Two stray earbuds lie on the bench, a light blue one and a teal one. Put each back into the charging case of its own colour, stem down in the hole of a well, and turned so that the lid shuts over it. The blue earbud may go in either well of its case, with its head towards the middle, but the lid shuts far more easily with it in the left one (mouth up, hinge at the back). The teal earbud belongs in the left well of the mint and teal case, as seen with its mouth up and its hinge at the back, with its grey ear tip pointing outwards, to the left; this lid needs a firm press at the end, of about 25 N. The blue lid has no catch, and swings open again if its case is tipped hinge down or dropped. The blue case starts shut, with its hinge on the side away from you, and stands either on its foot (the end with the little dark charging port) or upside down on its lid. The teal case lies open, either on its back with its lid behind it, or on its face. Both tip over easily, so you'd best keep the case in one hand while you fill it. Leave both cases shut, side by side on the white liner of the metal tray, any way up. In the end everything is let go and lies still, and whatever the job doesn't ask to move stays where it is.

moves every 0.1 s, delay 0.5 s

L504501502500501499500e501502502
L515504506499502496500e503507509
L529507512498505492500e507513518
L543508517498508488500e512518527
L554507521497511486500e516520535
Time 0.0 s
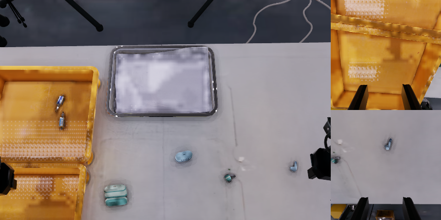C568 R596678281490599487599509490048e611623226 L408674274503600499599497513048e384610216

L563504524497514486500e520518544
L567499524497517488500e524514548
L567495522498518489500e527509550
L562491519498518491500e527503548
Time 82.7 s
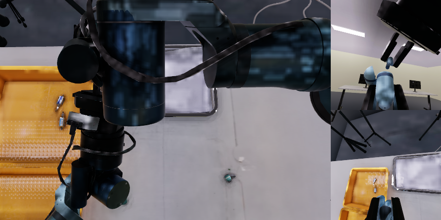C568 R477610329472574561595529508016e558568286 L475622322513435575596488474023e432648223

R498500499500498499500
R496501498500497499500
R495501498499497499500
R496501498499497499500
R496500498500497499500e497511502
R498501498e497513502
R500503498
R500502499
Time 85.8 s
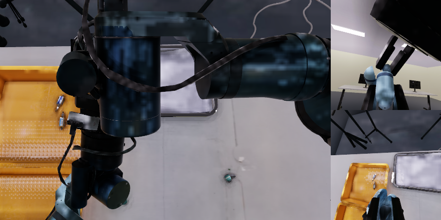C568 R475614325471575559595527513016e557575287 L475622322512435575596488474023e432648223

R500502499
R500502499
R499503499
R499503499
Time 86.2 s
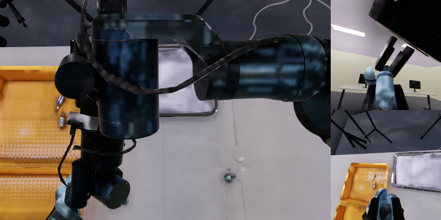C568 R474615325471575559595527513016e557575287 L475622322512435575596488474023e432648223

R499503498
R499502499
hold
hold
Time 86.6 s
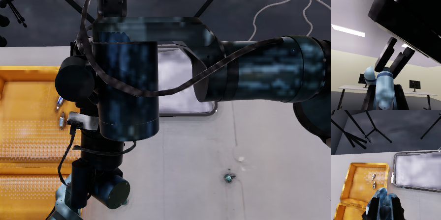C568 R474615325471575559595527513016e556576287 L475622322512435575596488474023e432648223

hold
hold
R500501499499500500514
R500501499499500500507
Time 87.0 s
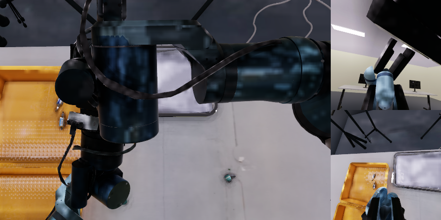C568 R474616324471575559595527513016e556576287 L475622322512436575596488474023e432648223

hold
hold
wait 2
R501496499
R502493499
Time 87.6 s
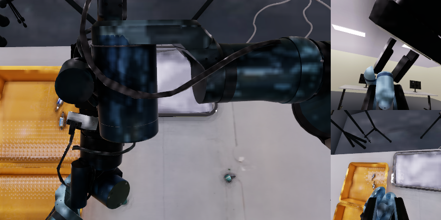C568 R474616325471575559596527512023e556576287 L475622322512436575596487474023e432648223

R502491499
R502490500
R502490501
R503493502 Le495498504
R503496502501500503500 L498500500502498506490e490497506
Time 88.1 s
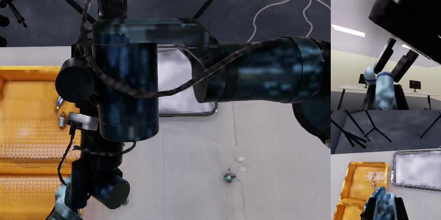C568 R475616324471576558596527512023e557576287 L475622322512435575596488474023e432648223

R504497503501500506500 L498500500504496513490
R505498504500500507500 L497501501504495515490
R504498504500500507500 L497501501504495515490
R504498504500500506500 L497500500504495514490
